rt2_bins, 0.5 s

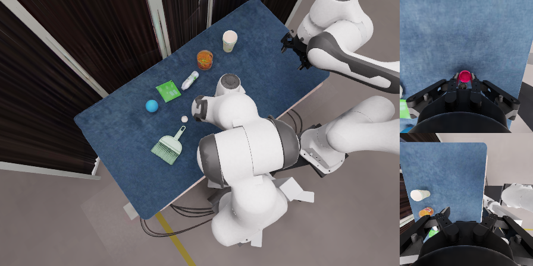R 336 -251 316, 1 0 -100, -100 -2 -1, 85. L 393 19 36, 0 0 -100, -100 2 0, 30. Camera 157 336 1144, 18 -15 -97, -60 -80 1

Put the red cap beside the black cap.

0 128 128 128 128 128 128 0 127 129 118 128 128 128 112
